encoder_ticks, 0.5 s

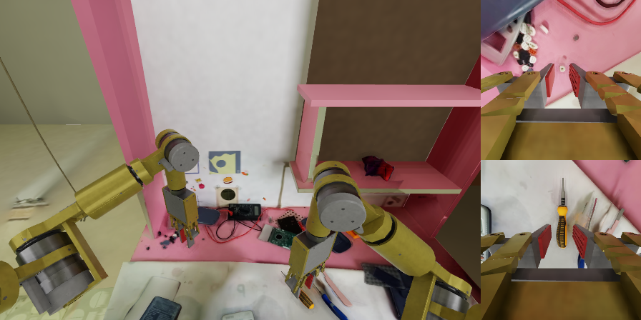R joints -48 99 -149 105 41 -128 -131, 381 -156 43, 0 0 -100, 54 -84 0, 34. L joints -147 -101 141 -64 -38 108 -19, 534 171 30, 0 0 -100, -58 -81 0, 23. Torso joints 134. Base. Camera 55 -1 629, 85 1 -53, 1 -100 0
1502,3169,354,3245,2510,592,555,34,377,900,3654,1323,1613,3277,1838,23,134,0,0,2048

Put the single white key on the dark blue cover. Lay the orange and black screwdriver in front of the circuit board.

1498,3167,350,3244,2506,599,552,36,377,908,3672,1327,1596,3260,1833,23,134,0,0,2048
